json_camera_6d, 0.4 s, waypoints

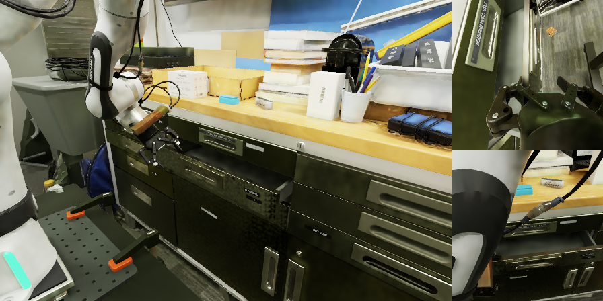R -186 35 926, 65 74 16, -60 64 -48, 88. Camera 535, 1 -93 -38
{"arm": {"position": [-0.186, 0.035, 0.926], "rotation": [0.456, -0.218, -0.863, -0.603, 0.638, -0.479], "gripper": 0.088}}

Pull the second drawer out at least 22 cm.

{"arm": {"position": [-0.201, 0.053, 0.922], "rotation": [0.506, -0.217, -0.835, -0.621, 0.581, -0.527], "gripper": 0.088}}
